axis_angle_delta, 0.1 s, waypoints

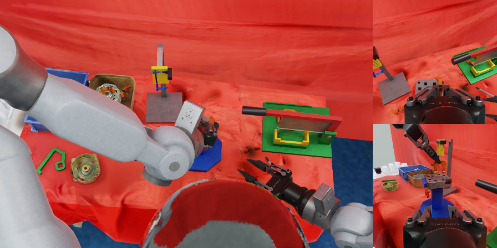R 374 -81 127, 54 77 -33, 82 -57 0, 35. L 443 21 203, 62 -24 -74, -37 -93 0, 8. Camera -33 21 1107, 46 5 -89, 12 -99 0

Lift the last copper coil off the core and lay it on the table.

right position: 0.0 0.1 0.0; rotation: -1.00 0.05 0.04 0.2; gripper: 3.4
left position: 0.0 -0.1 1.2; rotation: -0.40 -0.67 -0.62 0.5; gripper: 0.0
